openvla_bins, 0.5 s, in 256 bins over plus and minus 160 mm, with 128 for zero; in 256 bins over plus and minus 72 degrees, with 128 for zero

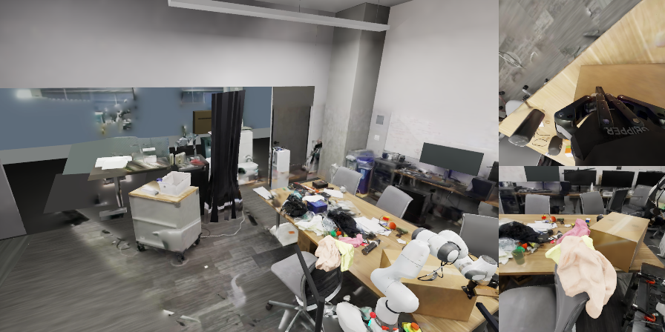R 1422 846 1542, 10 88 47, -97 -1 23, 0. Camera 1526, 0 -94 -33

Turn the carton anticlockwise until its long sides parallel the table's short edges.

149 114 160 127 120 124 1
